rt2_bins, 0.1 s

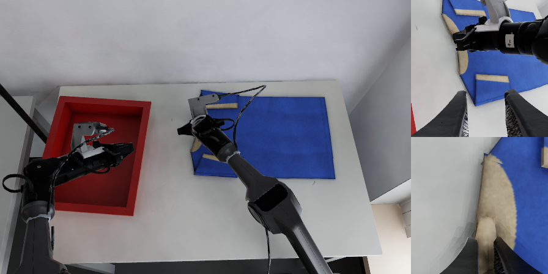R 514 39 18, 45 14 -88, 25 -97 -2, 12. L 350 216 230, 53 -66 -53, -31 -74 60, 28. Camera 12 17 1035, 42 0 -91, 0 -100 0

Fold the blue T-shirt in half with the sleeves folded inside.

0 128 125 138 138 124 125 255 128 128 128 128 128 128 180
